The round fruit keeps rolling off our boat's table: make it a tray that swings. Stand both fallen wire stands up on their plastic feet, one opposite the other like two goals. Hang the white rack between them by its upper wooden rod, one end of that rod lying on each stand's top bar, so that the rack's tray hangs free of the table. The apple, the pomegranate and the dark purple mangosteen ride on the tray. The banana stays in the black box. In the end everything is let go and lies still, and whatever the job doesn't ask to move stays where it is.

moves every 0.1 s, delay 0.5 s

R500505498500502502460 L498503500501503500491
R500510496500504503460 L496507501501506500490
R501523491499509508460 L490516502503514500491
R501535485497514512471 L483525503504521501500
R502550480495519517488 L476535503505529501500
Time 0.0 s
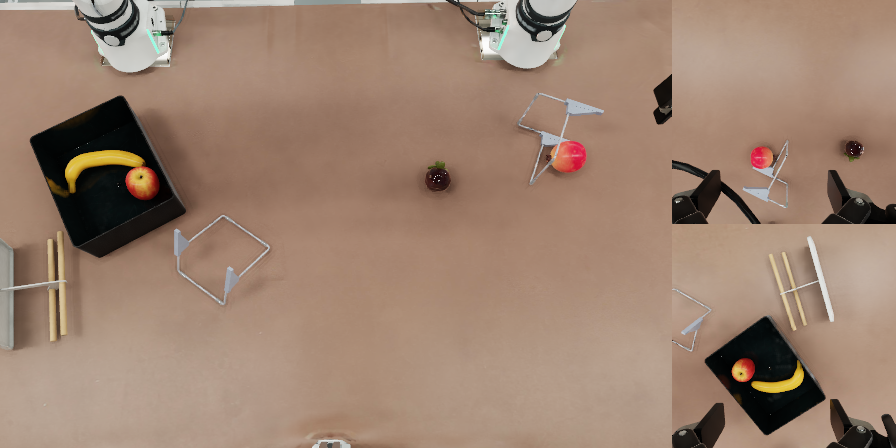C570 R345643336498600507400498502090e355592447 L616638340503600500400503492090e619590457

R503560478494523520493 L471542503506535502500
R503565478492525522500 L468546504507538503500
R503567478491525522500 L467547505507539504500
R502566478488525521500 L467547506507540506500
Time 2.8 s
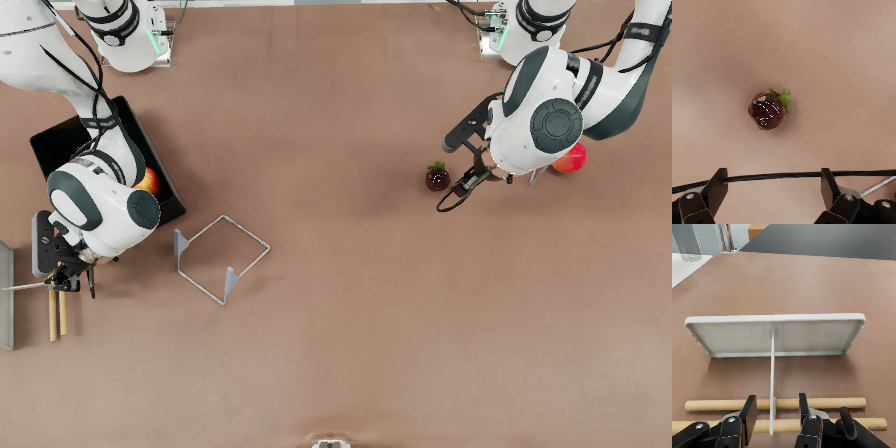C570 R343738309421559482476497597040e374618408 L566722362496596528575484564080e610596438

R500501498 L489512505499510506500
L492506503500506505500
L494503502500503504500
L495501501500501503500
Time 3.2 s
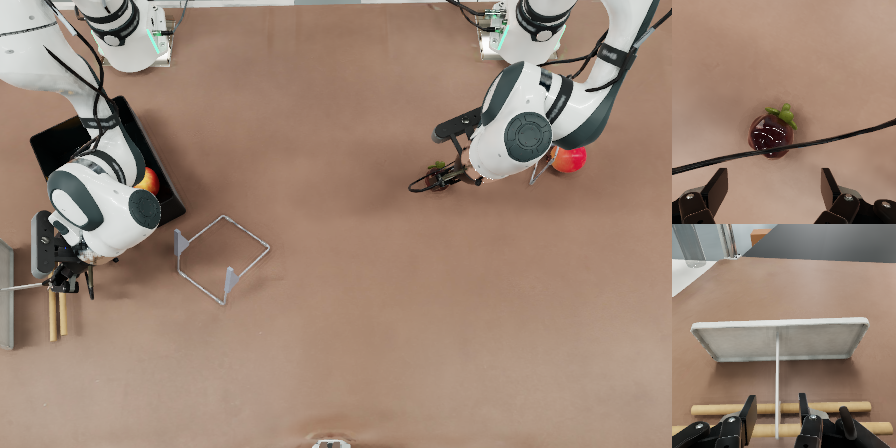C570 R343736308420557480476499597040e375618408 L560734366494595530592494539080e609599433

L495501501
L495501501
L495501501
L496501501
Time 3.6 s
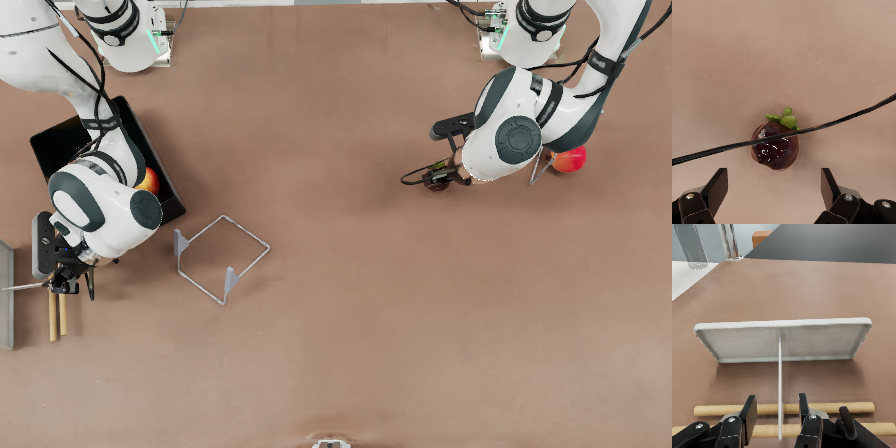C570 R343736307420557480475500597040e375618408 L558738368494595530596497529080e608600431

L498501501
hold
hold
hold
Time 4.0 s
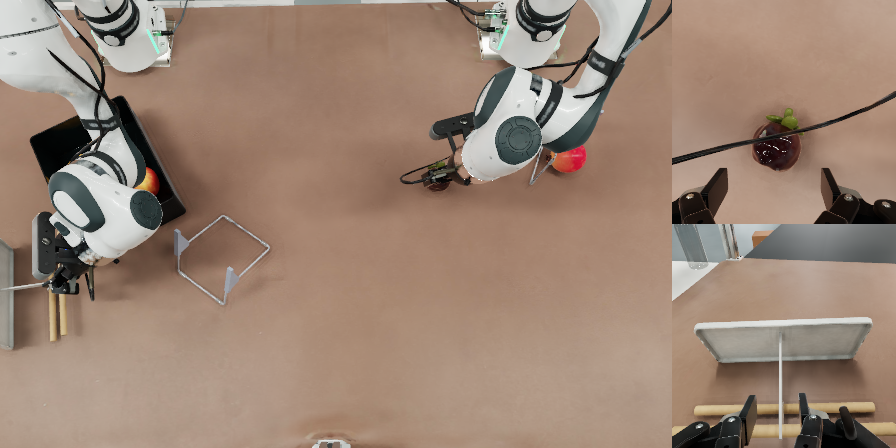C570 R343737307420557480475500597040e375618408 L557738368493595530596498529080e608600431

hold
hold
hold
hold
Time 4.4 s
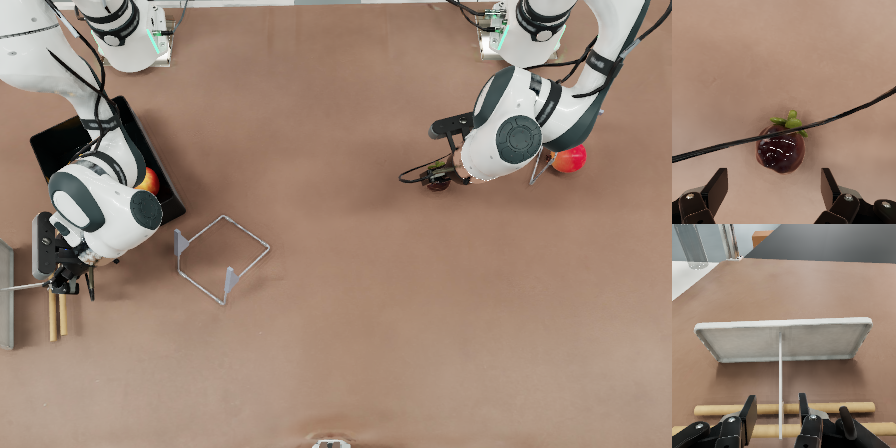C570 R343737307420557480475500597040e375618408 L557738368492595530596500528080e608600431

R494504499 L500506502
R488508498 L500513504
R476516496500501499500 L499523508
R467524494 L498531511
R462528493 L498535512
R462529491 L497536512
R472524491 L497534511
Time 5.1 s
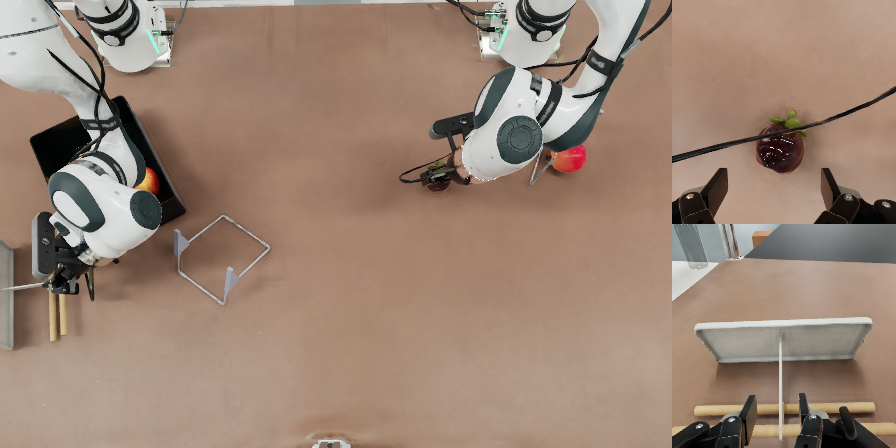C570 R343737307420557480475500597040e375618407 L557739368491595530596500528080e608600431

R481518492 L497532510
R491510494 L497526507
R497504495 L498520506
R500501497 L499512503
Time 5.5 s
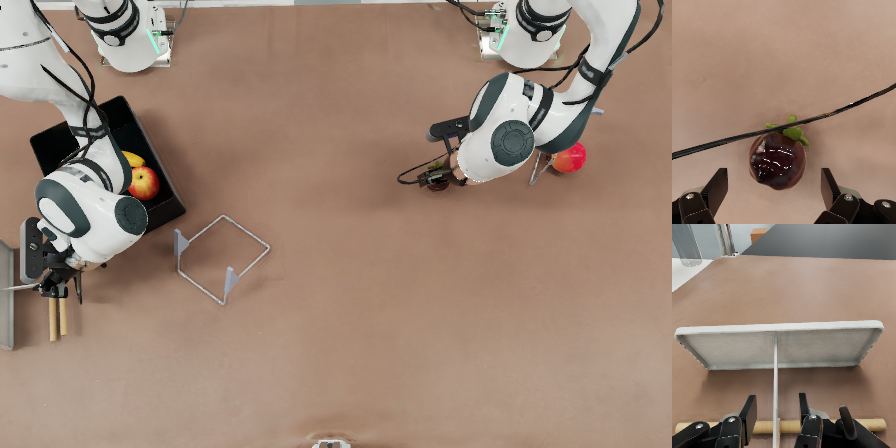C570 R334742306421558480476500597040e373621405 L556747371491595530596500529080e607602428

R500500498 L499506501
hold
L500500500498502498500
hold
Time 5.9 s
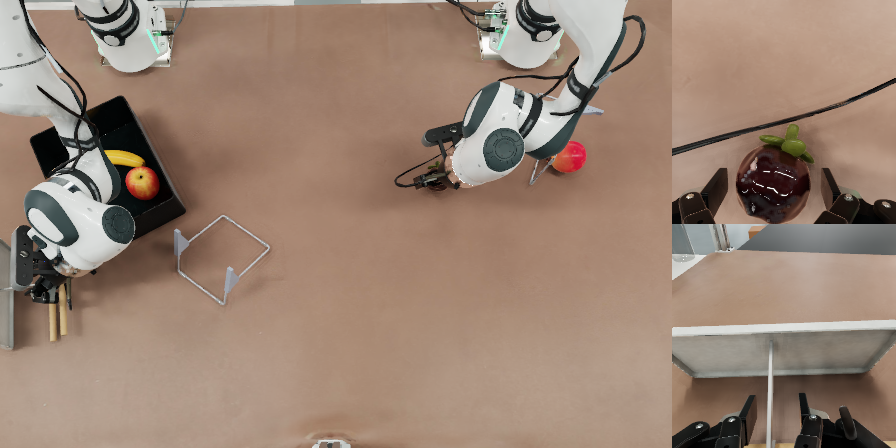C570 R328747304421558481476499597040e371624402 L556756374490595531596501529080e606605423

hold
hold
L504500500
L505500499
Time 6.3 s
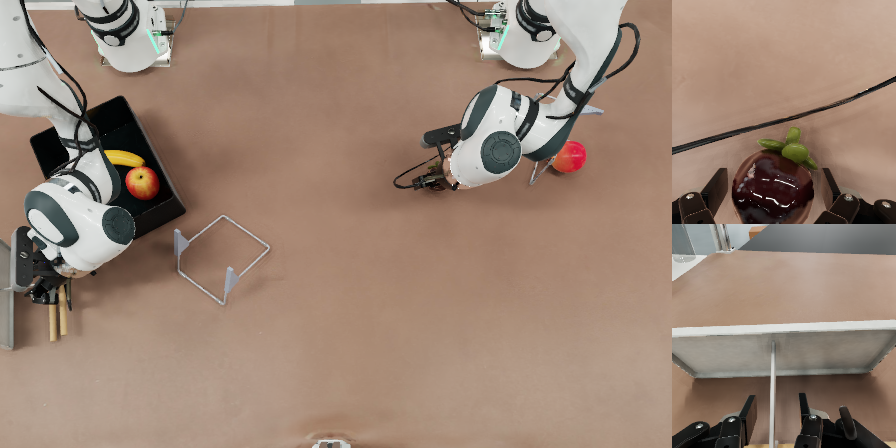C570 R328747304421558481476499597040e371625402 L555759375489595531596501530080e606607421

L505500499
L504499499
L502499500
hold
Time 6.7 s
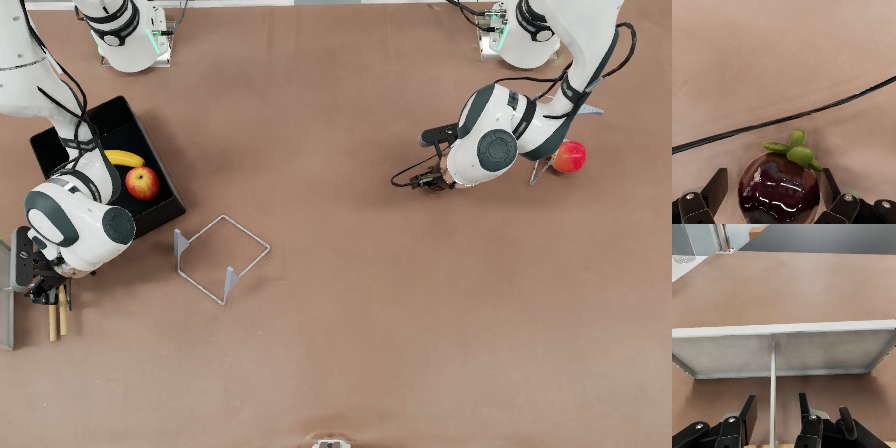C570 R328747304421558481476500597040e371625402 L554759375490595530596501528080e605607422

hold
hold
L500498500
L501498500
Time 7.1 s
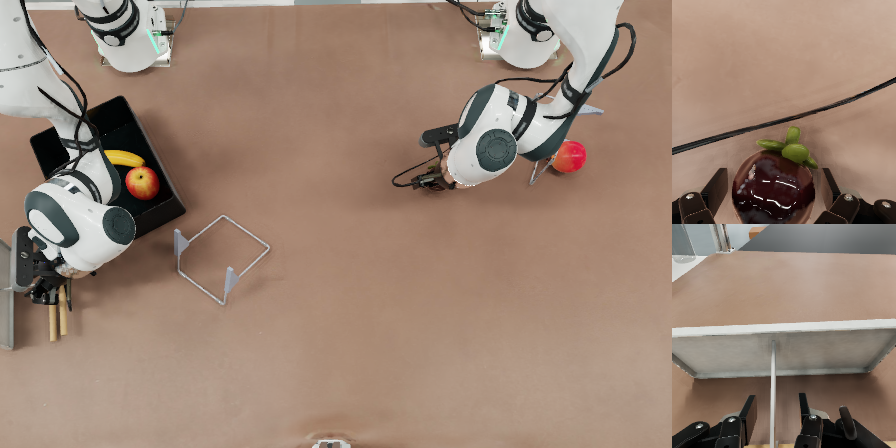C570 R328747304421558481476500597040e371625401 L555759375491595530596500527080e605607422

L501498500
hold
hold
hold
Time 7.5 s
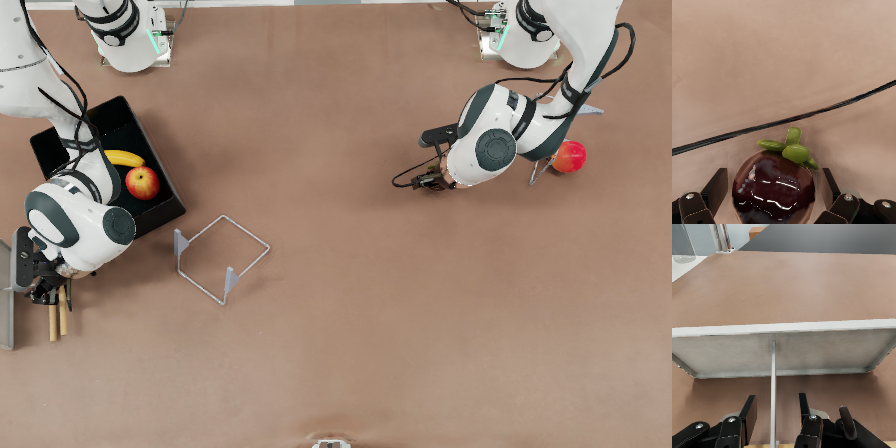C570 R328747304421558481476500597040e371625401 L555759375492595529596500528080e605607422

hold
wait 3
R500500500500501500460
R500500500500501500460
R500500500500501500462
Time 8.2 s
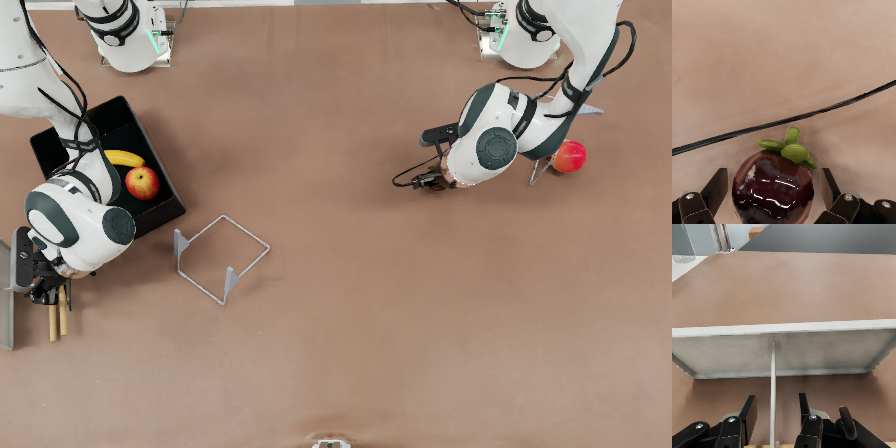C570 R328747304421558481476500597040e371625401 L555759375492595529596500528080e605606422

R500501500500501500480
hold
hold
hold
hold
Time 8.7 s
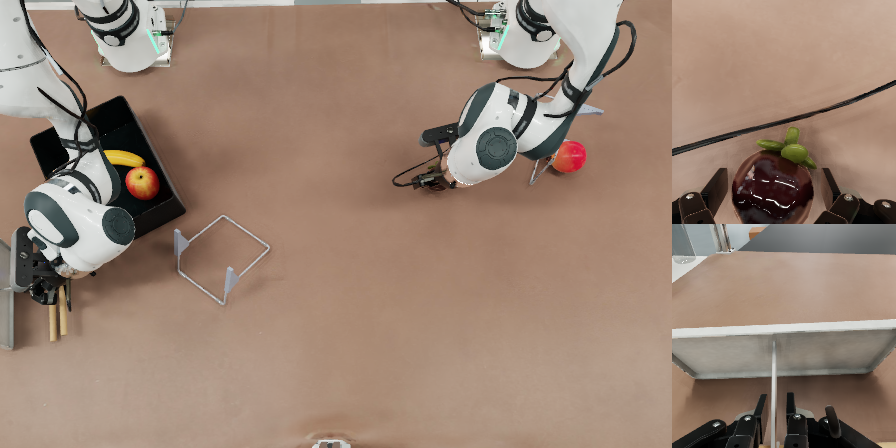C570 R328747304421557480476500597012e371625401 L555759375492595529596500528080e605606422

hold
hold
hold
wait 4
R500494501
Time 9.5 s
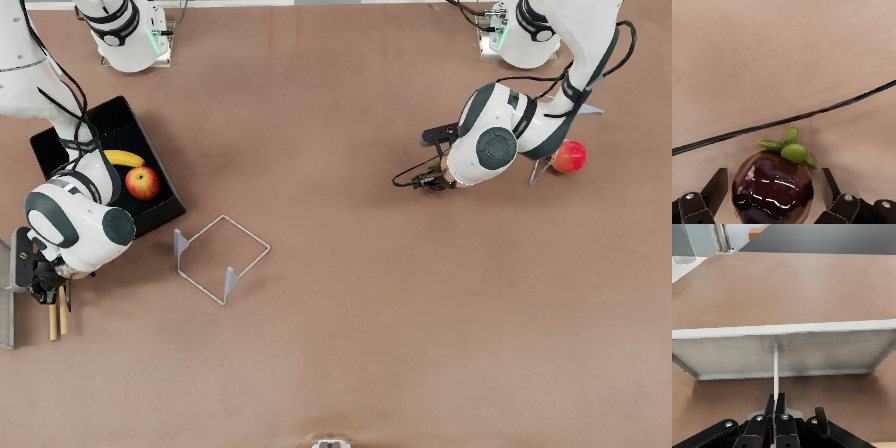C570 R328747303420557481476500597005e371625401 L555759375492595529596500528080e605606422

R500488501
R502468501501500498496
R503449502501499497496
R510428505502499491496
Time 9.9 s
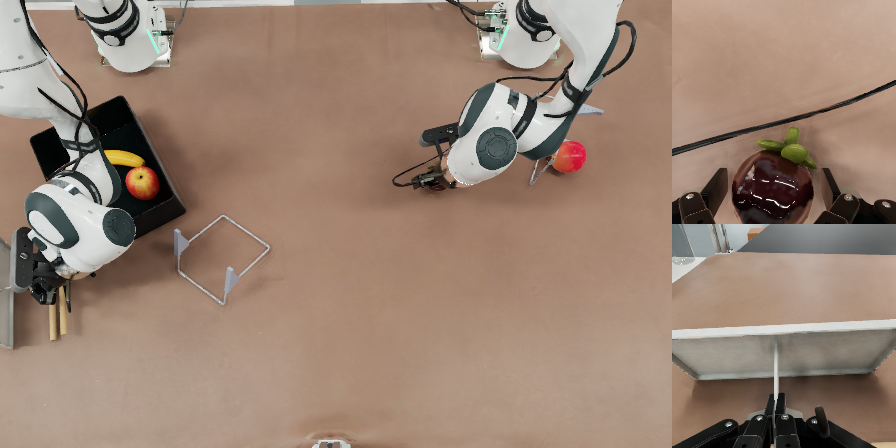C570 R328747303420557481477500597005e371625401 L555759375492595529596500528080e605606422

R516412511502498484496
R528409520503498478496
R538412529503497475496
R551425536502496474496
R560436539501495474496
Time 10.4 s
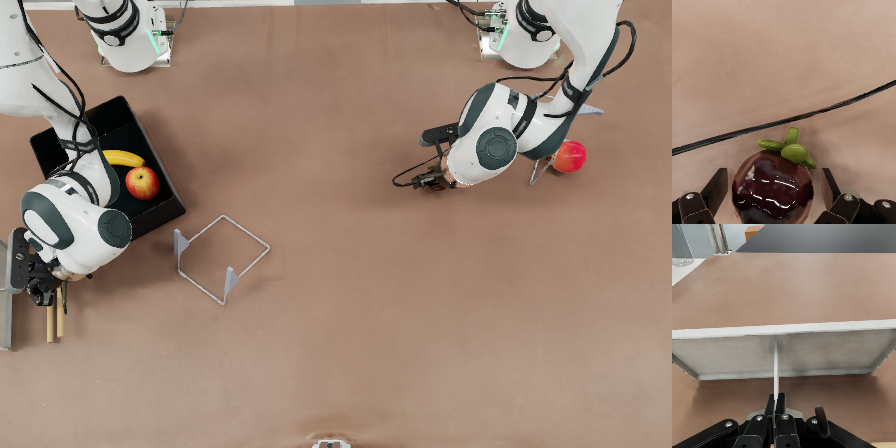C570 R328744302421559482479502598005e370623403 L555759375492595529596500528080e605606422

R568449541501495475496
R571457541501495476496
R573464541501496477496
R572468541501496478496
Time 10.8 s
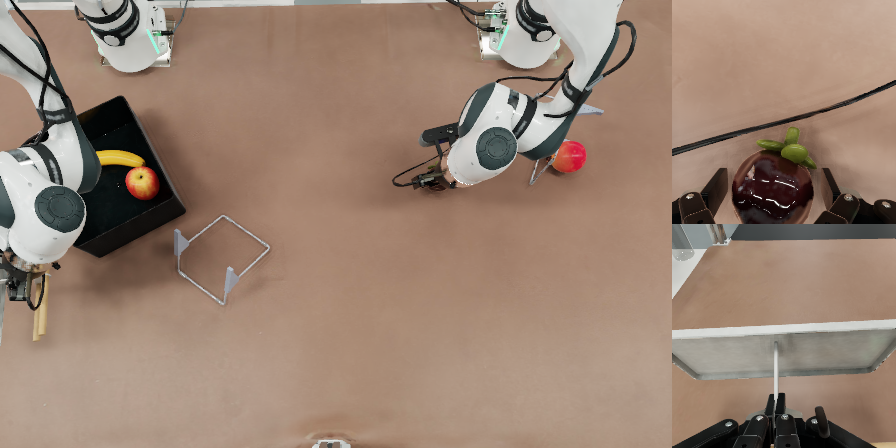C570 R337721302435575485482505598005e365610414 L555759375492595529596500528080e605606422

R573472541500497479496
R573474541500497480496
R575478542500497480496
R576480542500497481496
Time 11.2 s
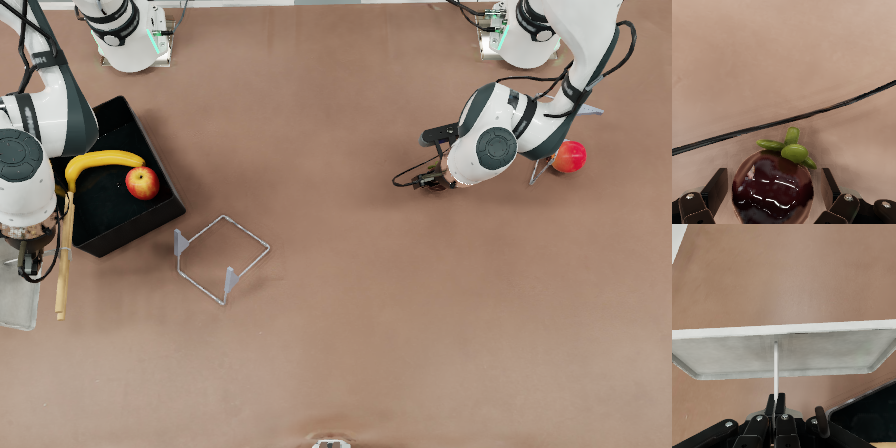C570 R358708310458590486484508598005e363600427 L555759375492595529596500528080e605606422

R577484541499498481496
R576486541499498481496
R576490541498498481496
R574492540498499481496
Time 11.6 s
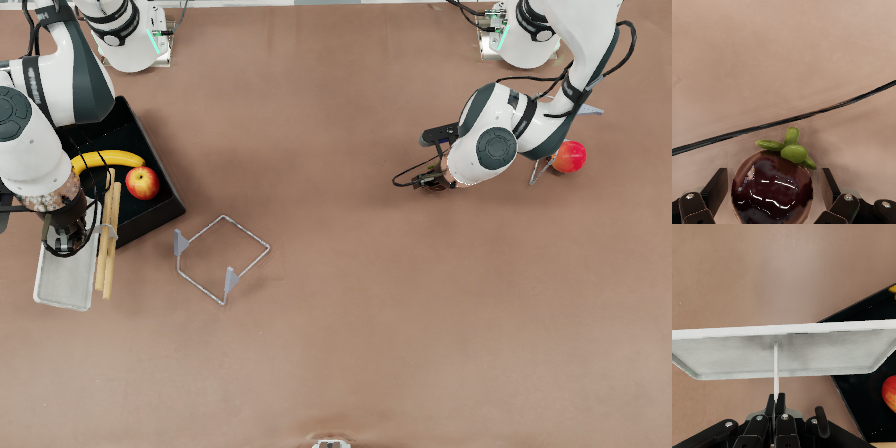C570 R382702319481597488487510599005e364596436 L555759375492595529596500528080e605606422

R574496540498499482496
R573498540499499482496
R572502539499499482496
R572504537499499482496
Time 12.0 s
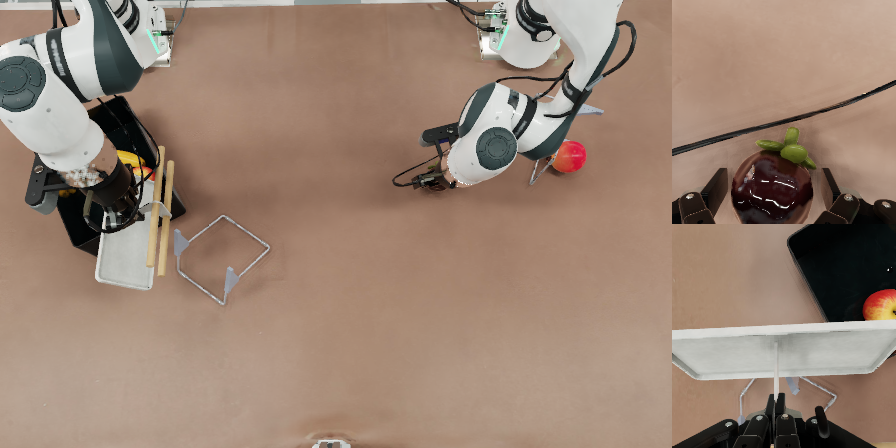C570 R408700329502600491491509599005e365594440 L555759375492595529596500528080e605606422

R571510535498499482496
R571516532498500482496
R571524530499500482496
R570529528499500483496
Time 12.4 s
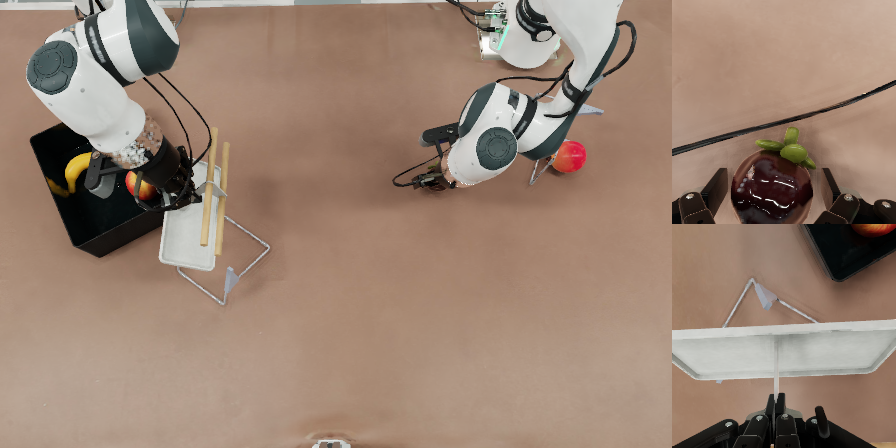C570 R434701339523597493495508600005e368594443 L555759375492595529596500528080e605606422

R568535525499500483496
R567539523499500483496
R565543519499500483496
R564545515499500484496
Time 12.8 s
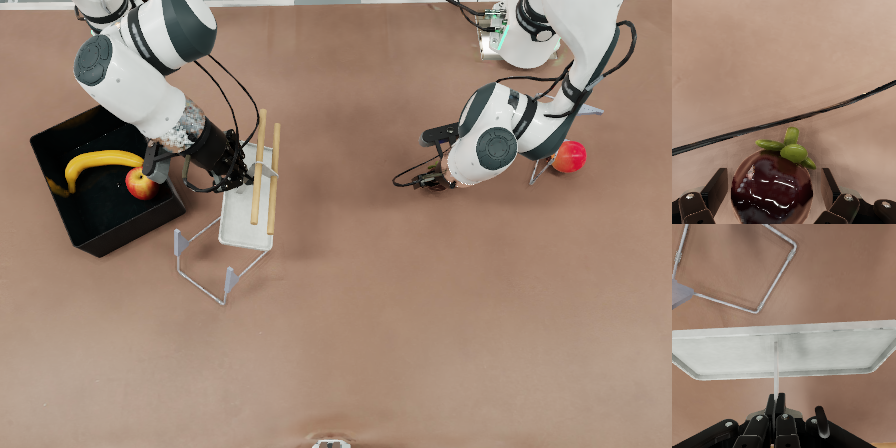C570 R458705349543590494499506600005e372595442 L555759375492595529596500528080e605606422

R556545509499500486496
R549543504499500487496
R538536500498500489496
R530530497497500491496
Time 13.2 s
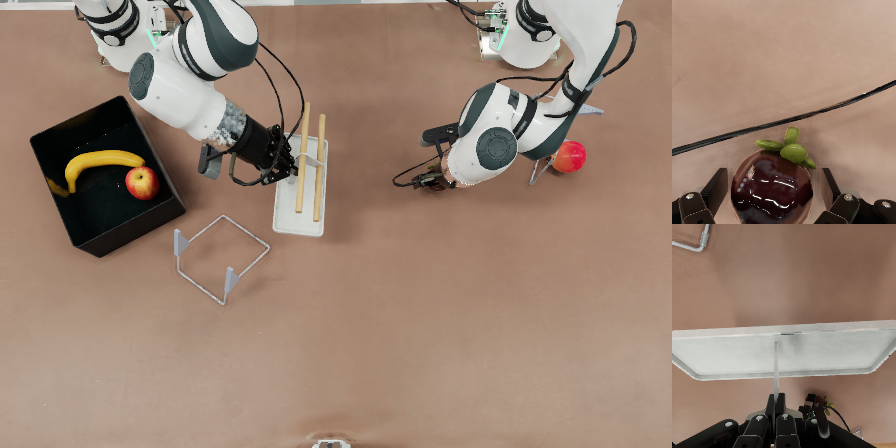C570 R480716360560580496503503600005e378600434 L555759375492595529596500528080e605606422

R521519496497499494496
R514511497496499496496
R508502499496499499496
R503496500495499500496
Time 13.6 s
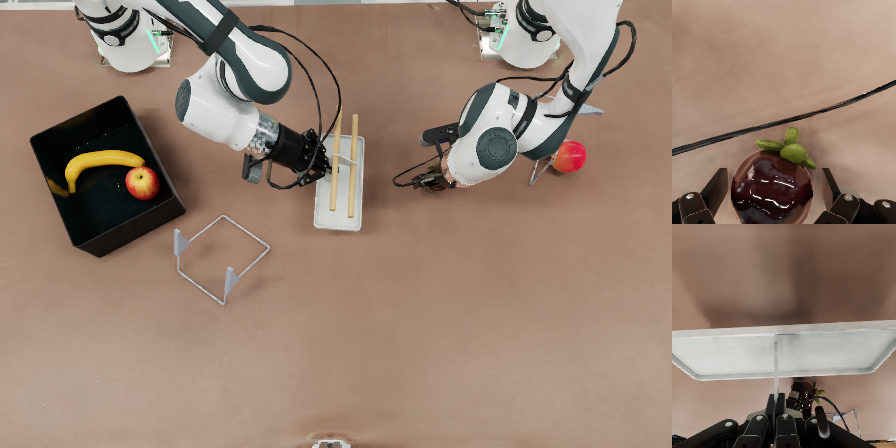C570 R497730366572570498504498600005e385610421 L555759375492595529596500528080e605606422

R500493501495498501496
R498493502495498502496
R496495503495498502496
R496496503495498502496
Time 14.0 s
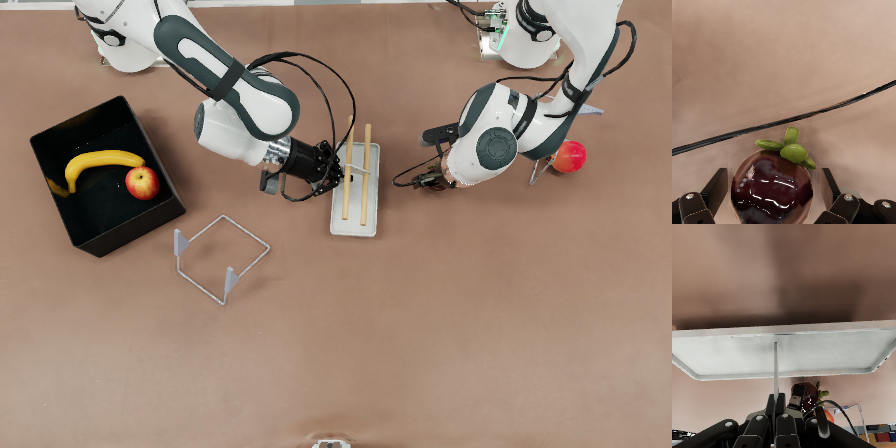C570 R504739366577564499505496600005e388620412 L555759375492595529596500528080e605606422

R496496503496498502496
R496496503497499501496
R496496502
R496496502
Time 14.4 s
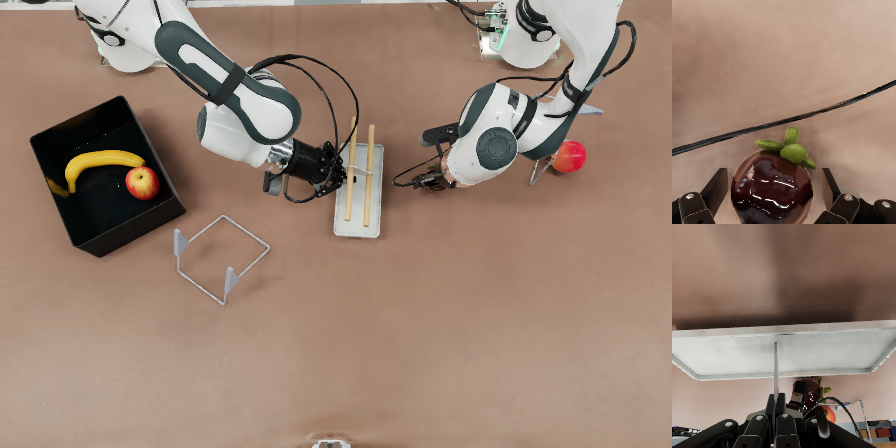C570 R506739365578563498505496600005e388621411 L555759375492595529596500528080e605606422

R496496502
R496497502
R496499503
R497500503
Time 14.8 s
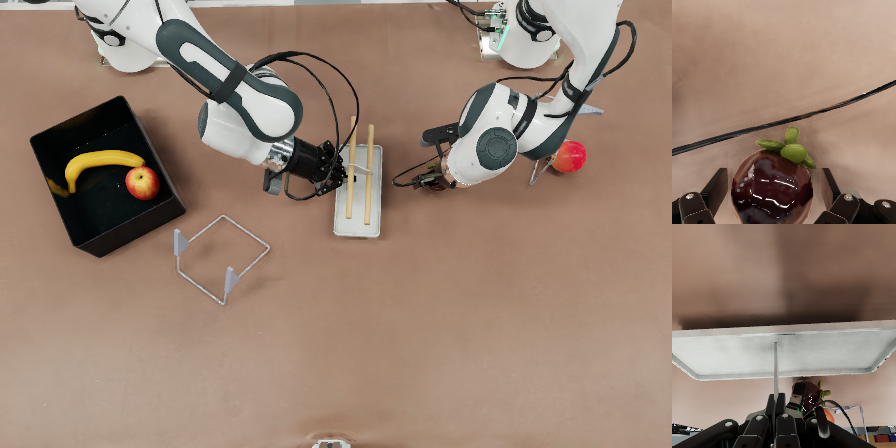C570 R506738365577564497504500600005e388621411 L555758375492595529596500528080e605606422

R499501502
hold
hold
hold
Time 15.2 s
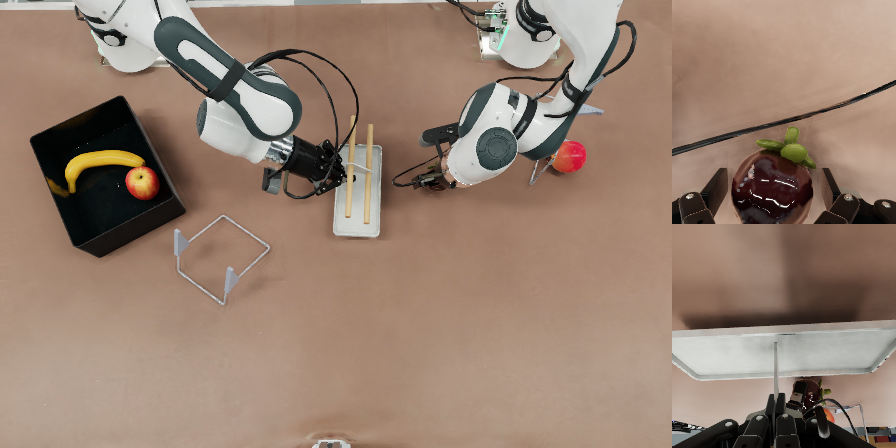C570 R505737365577564496504501600005e388620412 L555758375492595529596500528080e605606422

hold
hold
hold
hold
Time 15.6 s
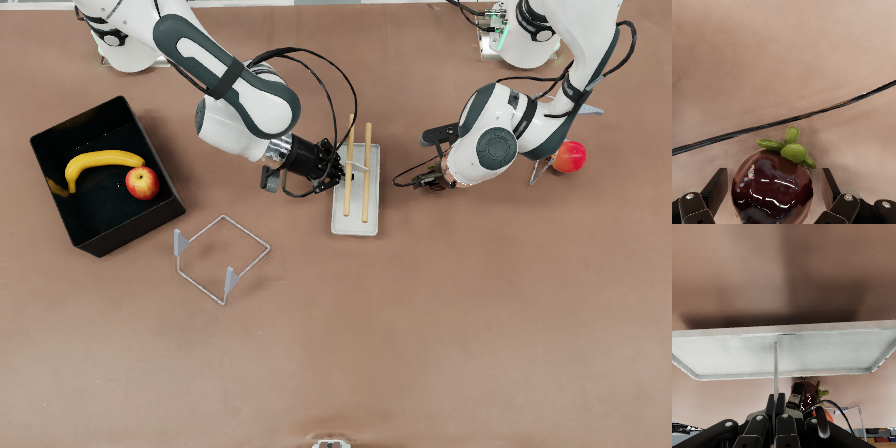C570 R504737366577564496504501600005e388619412 L555758375492595529596500528080e605606422

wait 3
R501503499
R500506499
R500512499
R499518499
R499523499
R500526500501500501496
R502523500
R504519499
R506513497
R507509496
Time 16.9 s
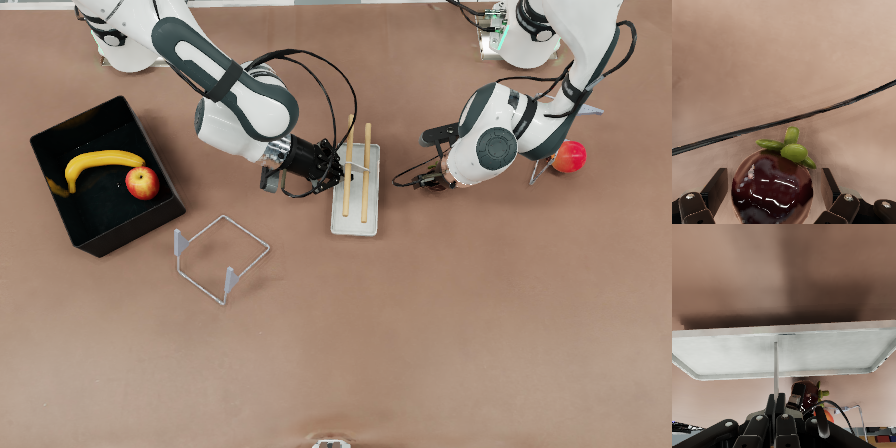C570 R504739366577564496505501600005e388620412 L555758375492595529596500528080e605606422

R507507496
R506507497
R506508497
R505508498
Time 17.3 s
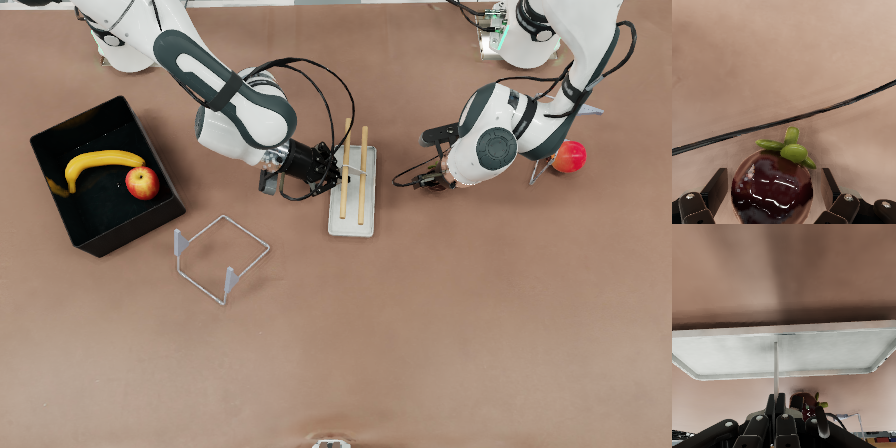C570 R502743367576564497504499600005e388622410 L555759375492595529596500528080e605606422

R504507498
R503505499
R501502499
hold
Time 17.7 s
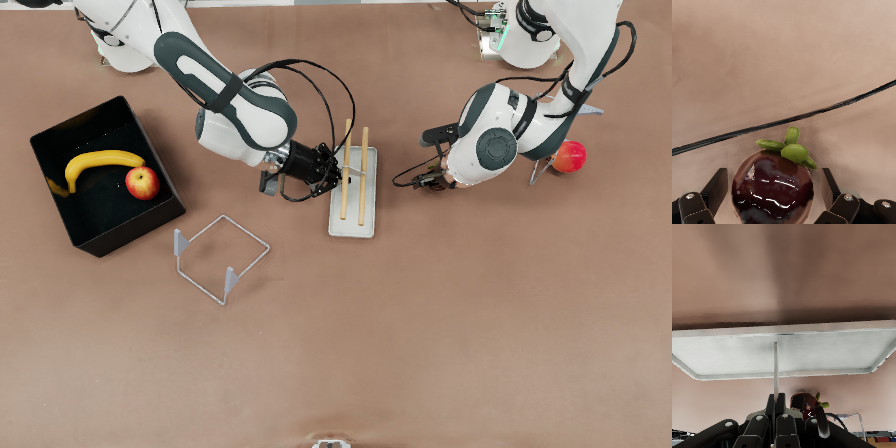C570 R503743367577564497504499600005e388622410 L555759375492595529596500528080e605606422

R498499500
R498499500
R498499500
R498499500
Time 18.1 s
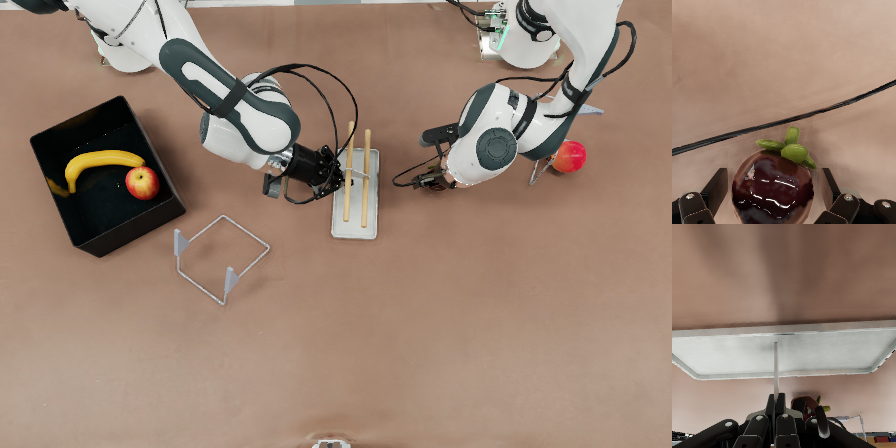C570 R504746366577564497504499600005e390624409 L555759375492595529596500528080e605606422

R498499500
R498499500
R498499500
R498499500
R498499500500501500540 L500500500500500500460
R498499500500501500540 L500500500500500500460
R498499501500500500540 L500500500500500500460
R500498502500499499540 L500500500500500500460
R500498502500499499540 L500501501500500500460
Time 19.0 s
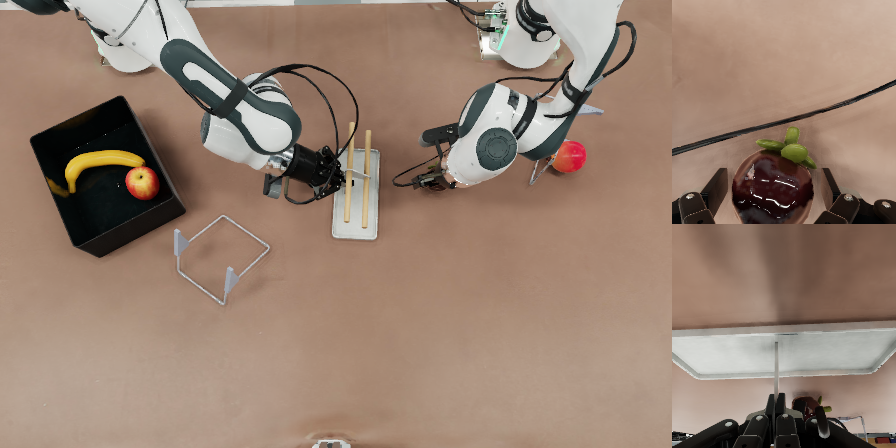C570 R504746366577564497504500600005e390624409 L555759375492595529596500528080e605606422

R500498502500499499540 L500501501500500500460
R500498502500499499529 L500501501500500500460
R500498502500500499516
R500498502
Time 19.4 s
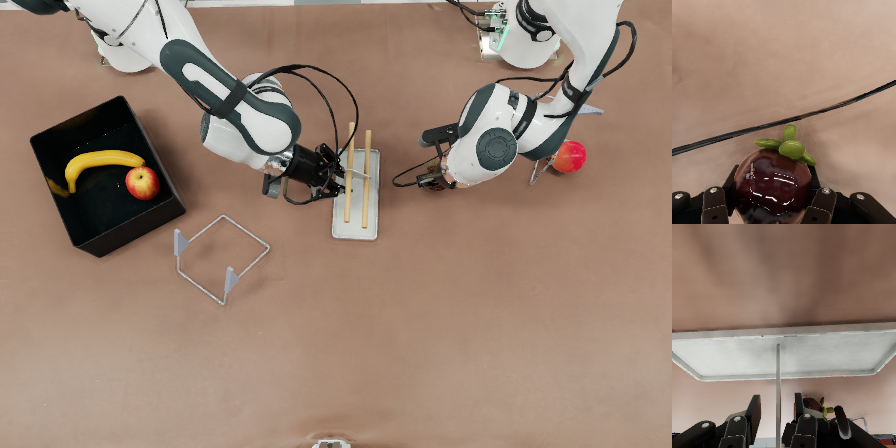C570 R504746366576565496505500600040e390624409 L555758374491595529596500528057e605606422

R500499502
R500499502
R500499502
R499500502
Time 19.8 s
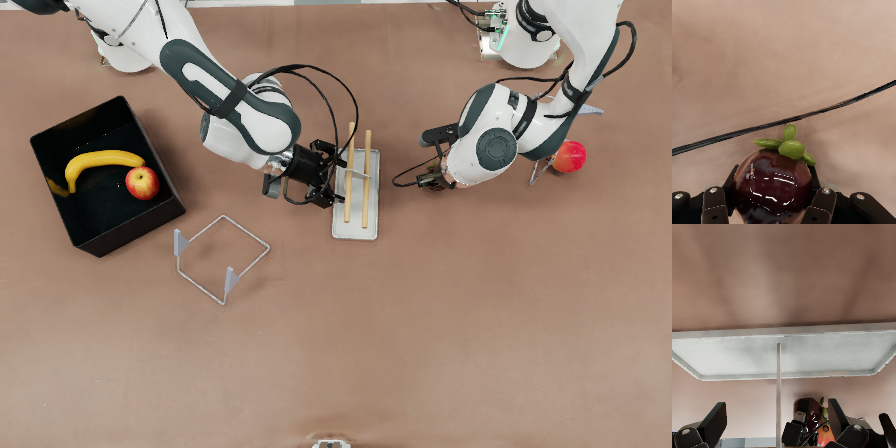C570 R504746366576565496505500600088e390624409 L555758374491595529596500528057e605606422

R499500501
R498500501
hold
hold
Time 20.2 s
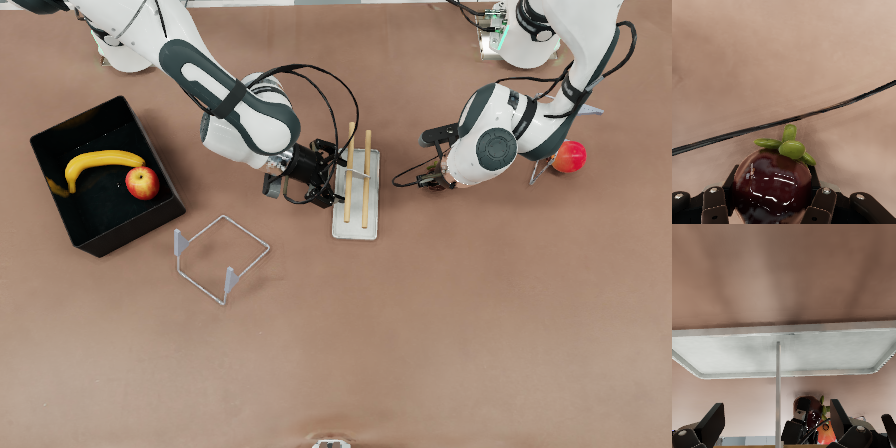C570 R504745366577564496505500600090e390624409 L555758374491595529596500528057e605606422

hold
R494495500 L500494501
R488491500 L500488501
R478481501 L500472500
R469473503 L500457500500499500490
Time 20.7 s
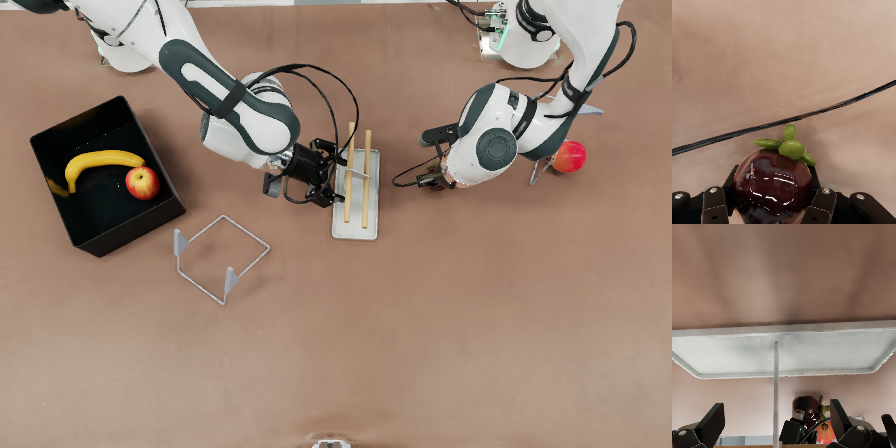C570 R504745366577564496505500600090e390624409 L555758374491595529596500528057e605606422

R454466503499498502500 L498448498500494501490
R442461503499496503500 L497444496498488502490
R426461503497493505500 L493450494498479504490
R415463503496491507500 L489458495498471505490
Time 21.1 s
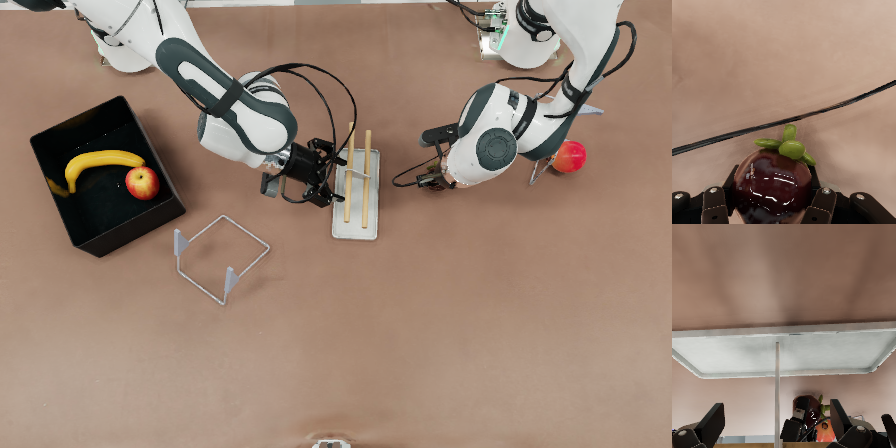C570 R502744366577564496505500600090e388622410 L555758375492595530596500528057e605606422

R408467503496490509500 L486471497500465507490
R405471501496489510500 L483480496501462509490
R405475499496489511500 L481489494502461510490
R407478498497489511500 L480493493504461510490
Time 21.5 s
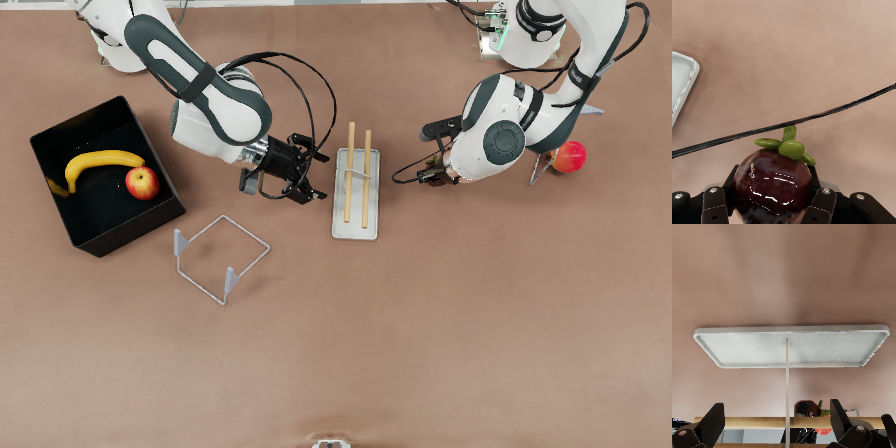C570 R490736364577564496503503600090e381613415 L553749373487595530594502533057e607603427

R409481497497489512500 L479495492506462510490
R410484495498489512500 L476497491508462511490
R411489495498489513500 L474499490510463511490
R411492494499489513500 L473502489512465511490
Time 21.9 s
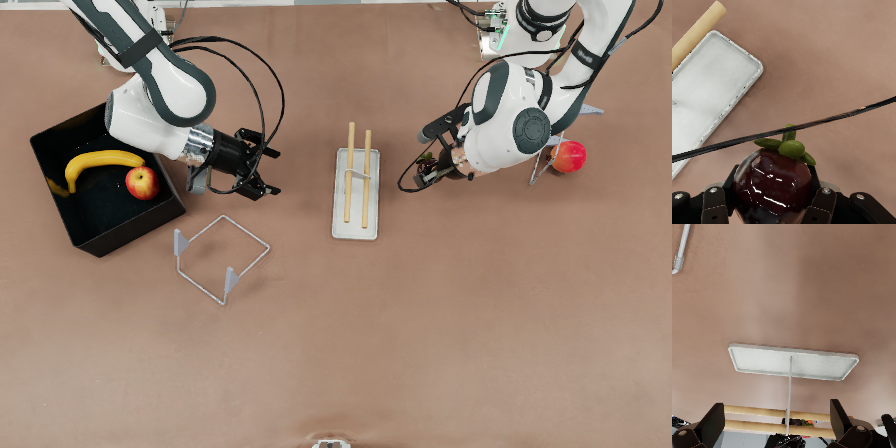C570 R463727363573569500491509599090e370600429 L546743371469592524578510562057e608599431

R412499496499488513500 L475503490512470510490
R412505497500488513500 L475503489511473509490
R415514499500487513500 L477501487509478508490
R417521500500486513500 L478500486508482508490
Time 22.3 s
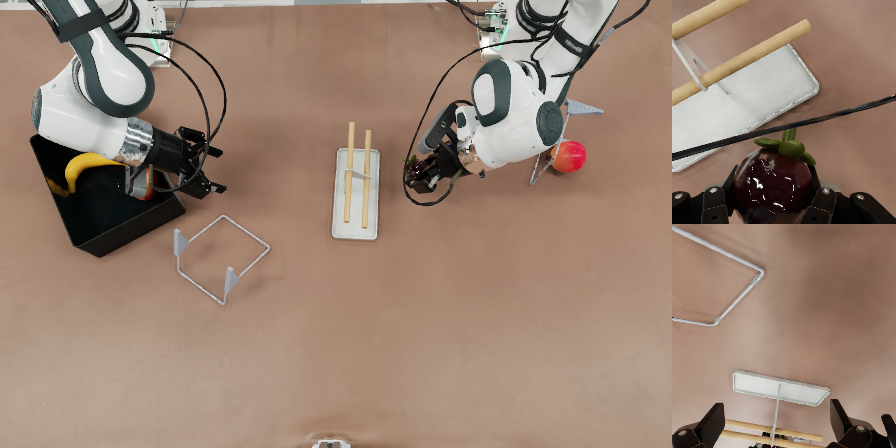C570 R434723361565576506478511597090e364594441 L538742369449585515547513587057e609600431

R427526501500486512500 L483499487506487506490
R435530501500487510500 L487498487504490504490
R449531499501489509500 L492497488501493503490
R458531498501490507500 L494495489500495502490
